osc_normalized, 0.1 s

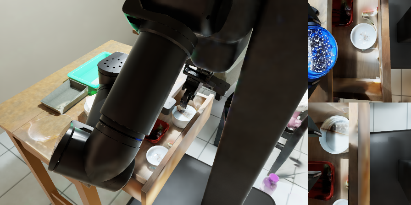R 118 -117 -4, 17 0 -99, 2 100 0, 57. L 189 140 54, 6 1 -100, 2 100 1, 82. Camera -166 576 642, 41 -63 -66, -84 -54 0

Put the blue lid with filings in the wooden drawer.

[-0.034, -0.029, 0.000, -0.001, -0.031, 0.000, -0.07, -0.045, -0.076, 0.002, 0.000, 0.000, 0.000, -0.42]
